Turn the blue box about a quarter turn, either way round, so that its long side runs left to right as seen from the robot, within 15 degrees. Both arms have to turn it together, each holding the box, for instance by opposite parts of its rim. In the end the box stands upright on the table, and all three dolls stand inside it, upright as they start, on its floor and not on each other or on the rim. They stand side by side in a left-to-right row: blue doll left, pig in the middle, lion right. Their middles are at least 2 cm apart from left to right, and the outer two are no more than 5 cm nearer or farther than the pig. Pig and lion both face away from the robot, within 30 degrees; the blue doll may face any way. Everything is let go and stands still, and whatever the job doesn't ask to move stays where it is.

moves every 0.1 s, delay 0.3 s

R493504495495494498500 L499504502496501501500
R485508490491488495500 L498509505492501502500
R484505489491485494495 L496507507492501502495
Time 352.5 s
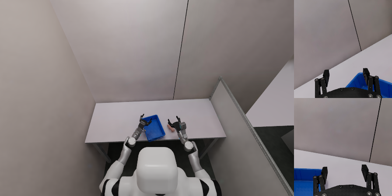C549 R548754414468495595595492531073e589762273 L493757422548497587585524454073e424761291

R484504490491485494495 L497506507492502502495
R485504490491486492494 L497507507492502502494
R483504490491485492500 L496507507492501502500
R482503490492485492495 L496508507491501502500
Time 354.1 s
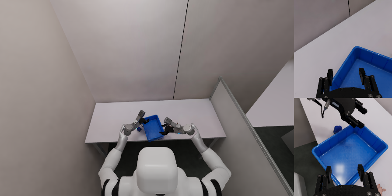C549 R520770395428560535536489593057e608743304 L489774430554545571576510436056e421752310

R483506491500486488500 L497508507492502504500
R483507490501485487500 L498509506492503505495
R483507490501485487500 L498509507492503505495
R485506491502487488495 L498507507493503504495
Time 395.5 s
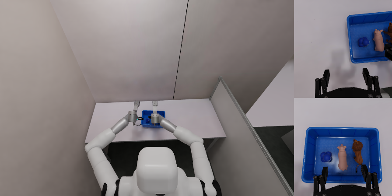C549 R508772430501580560600500499072e571720342 L470764419506587549599500488071e408711333

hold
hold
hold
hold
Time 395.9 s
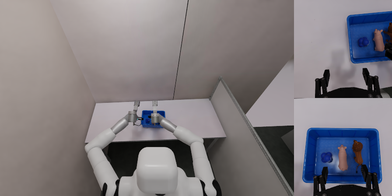C549 R508771430500580560600500499072e571720342 L470764419506587549599500488071e408711333

hold
hold
hold
hold
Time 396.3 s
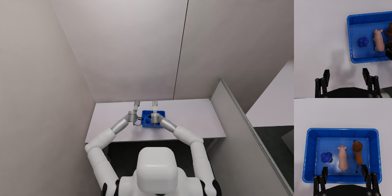C549 R508771430500580560600500499072e571720342 L470764419506587549599500488071e408711333

hold
hold
hold
hold
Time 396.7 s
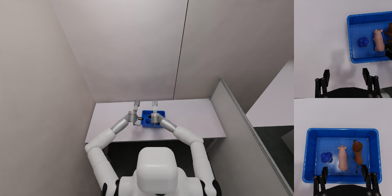C549 R508771430500580560600500499072e571720342 L470764419506587549599500488071e408711333

hold
hold
hold
hold
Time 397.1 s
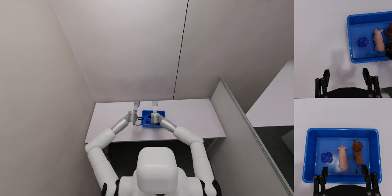C549 R508771430500580560600500499072e571720342 L470764419506587549599500488071e408711333

done
